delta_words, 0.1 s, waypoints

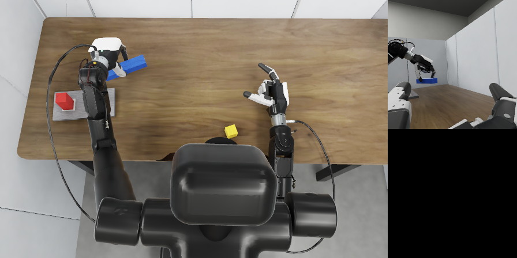R 187 938 492, -81 -37 45, 46 6 89, 105, tips -4 73 186, -4 199 180, -14 122 115, -33 124 111, -52 127 109. L -252 958 557, 29 96 0, 1 0 100, 41, tips 9 112 182, 8 172 178, 17 124 114, 36 124 110, 55 127 108. Camera 1065, -1 95 32, 100 2 0

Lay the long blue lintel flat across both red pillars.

L left 61 up 19 near 35 cw 4 tipleft 2 close 29t500500500
